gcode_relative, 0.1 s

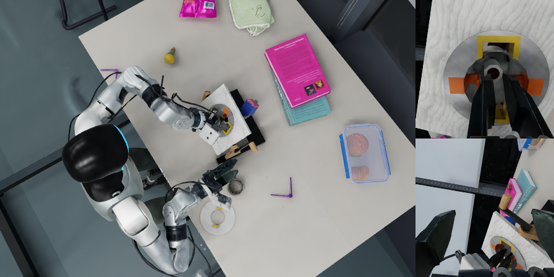R 307 -165 216, 100 3 2, 2 -17 -99, 83. L 362 -8 140, 69 -27 -67, -72 -25 -64, 11. Camera 157 -260 1229, 12 20 -97, 85 -53 0

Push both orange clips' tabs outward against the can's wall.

T1 G91 G1 X0.0 Y0.0 Z0.0 A0.0 B0.0 C0.0 S83.2
T2 G91 G1 X-0.5 Y-0.3 Z-0.7 A0.0 B0.3 C-0.1 S52.3
